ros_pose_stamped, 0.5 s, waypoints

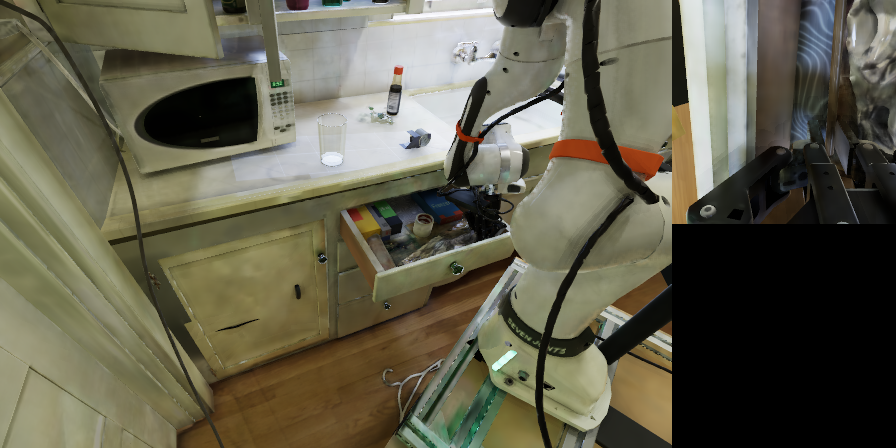R 185 -325 -171, -27 13 -95, 88 -36 -30, 13. Camera 53 457 518, 50 -53 -68, -73 -68 0
pose: {position: {x: 0.1852, y: -0.3246, z: -0.1714}, orientation: {x: -0.822, y: -0.549, z: 0.079, w: 0.130}}
gripper: {position: 0.0128}

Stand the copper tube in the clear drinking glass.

pose: {position: {x: 0.1856, y: -0.3280, z: -0.1801}, orientation: {x: -0.820, y: -0.554, z: 0.080, w: 0.122}}
gripper: {position: 0.0133}
